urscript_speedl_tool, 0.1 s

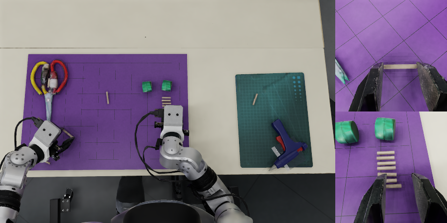R 29 830 147, 3 65 76, 100 -1 -2, 26. L -278 833 82, 40 77 50, 79 -2 -61, 36. Camera 864, 2 98 18, 100 -2 0

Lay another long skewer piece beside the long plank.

speedl(in_tool([0.024, 0.047, -0.005, -0.04, -0.04, 0.08]), a=5) # right
rq_move(175) # right
speedl(in_tool([0.045, 0.039, 0.023, -0.01, 0.01, -0.11]), a=5) # left
rq_move(182) # left
